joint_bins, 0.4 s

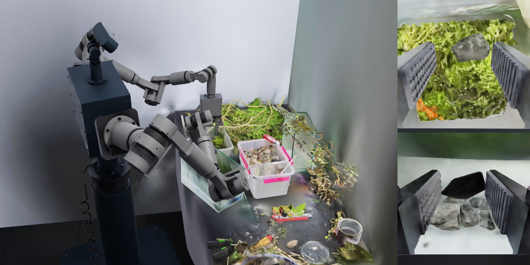R joints -52 95 46 -110 17 107 54, 363 -61 70, 35 11 -93, 32 -95 0, 38. L joints 33 96 -65 -74 -36 113 -131, 473 219 64, 0 0 -100, 97 -22 0, 48. Camera -264 -1452 1315, 31 76 -56, 93 -38 0

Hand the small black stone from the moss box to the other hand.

131 135 120 147 123 115 131 0 127 124 133 128 121 125 124 194
